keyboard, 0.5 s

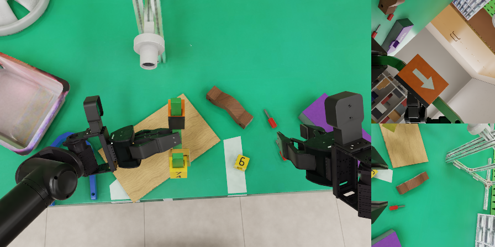R 214 726 227, -31 73 60, 93 11 34, 47. L -24 818 253, 97 -13 19, 4 -72 -69, 12. Camera 978, 0 94 33, 100 0 0

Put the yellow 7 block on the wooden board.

R> a52 r30 s17 i3 q20 j1 x1 L> x12
